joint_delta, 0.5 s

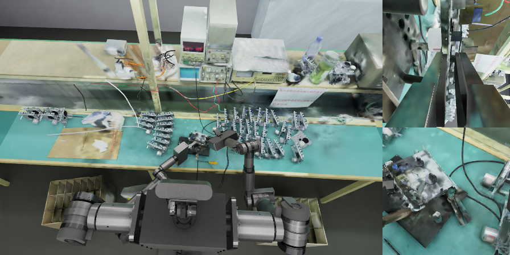R joints 128 -93 -97 -105 20 98 -14, 526 -125 198, 61 40 -69, 55 -83 0, 80. L joints -82 -98 135 -95 13 13 -94, 519 -11 87, 72 -68 -14, 13 -6 99, 5. Camera -120 -31 1351, 51 3 -86, 6 -100 0

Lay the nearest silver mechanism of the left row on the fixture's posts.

R505498501501498504502500 L503494492500490497520495
